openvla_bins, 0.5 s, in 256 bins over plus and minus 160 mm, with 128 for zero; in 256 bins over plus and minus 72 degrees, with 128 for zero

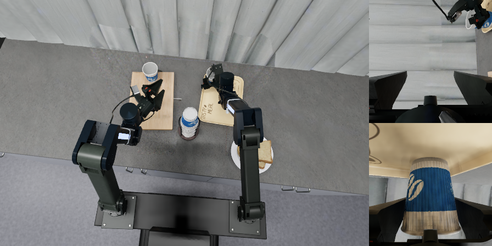R 148 -249 1084, -24 -62 75, -96 25 -10, 68. L -93 -146 841, 57 -78 28, 0 34 94, 82. Camera 1002, 1 -33 -94

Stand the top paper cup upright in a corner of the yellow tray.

127 124 130 128 128 128 206 128 128 128 128 128 128 255
